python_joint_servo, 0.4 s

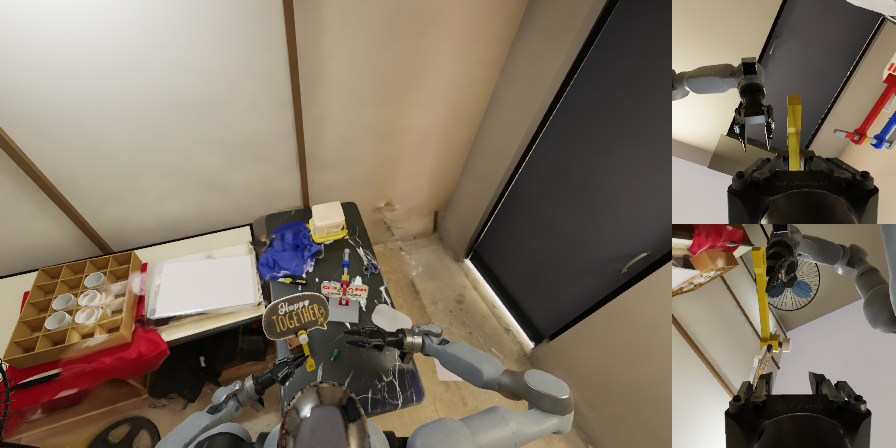R joints 7 20 -80 107 -80 -14 65, 325 -62 421, -4 97 23, -87 -15 47, 44. L joints 104 -33 -16 -115 112 24 -44, 300 79 324, 45 -86 22, 84 33 -44, 14. Camera -47 -12 1398, 66 -1 -75, -1 -100 1
right.servo_j([0.119, 0.351, -1.397, 1.868, -1.400, -0.249, 1.138])
right.gripper.move(0.044)
left.servo_j([1.817, -0.576, -0.276, -2.004, 1.949, 0.412, -0.767])
left.gripper.move(0.014)

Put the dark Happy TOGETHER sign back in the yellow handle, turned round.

right.servo_j([0.118, 0.352, -1.397, 1.866, -1.400, -0.249, 1.139])
left.servo_j([1.844, -0.572, -0.288, -1.983, 1.938, 0.368, -0.890])
left.gripper.move(0.000)
